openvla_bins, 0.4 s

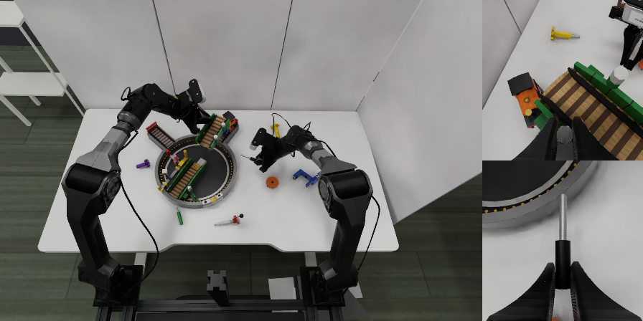R 63 -2 996, -51 31 80, 40 -74 54, 11. L -112 -135 888, 60 13 79, 32 86 -39, 11. Camera 939, 3 -51 -86

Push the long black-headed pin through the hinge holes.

104 132 119 128 127 136 0 109 137 166 120 130 134 0
